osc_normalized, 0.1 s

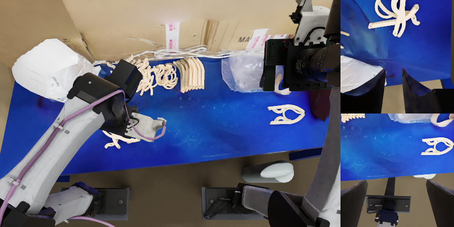R 279 -270 316, 46 2 -89, 3 -100 -1, 87. L 225 162 163, 1 5 -100, -96 28 1, 24. Camera 56 -13 811, 28 0 -96, 0 -100 0

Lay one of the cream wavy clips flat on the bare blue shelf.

[0.000, 0.000, 0.000, 0.000, 0.000, 0.000, -1.00, -0.027, -0.067, -0.097, 0.042, 0.057, -0.246, 0.48]
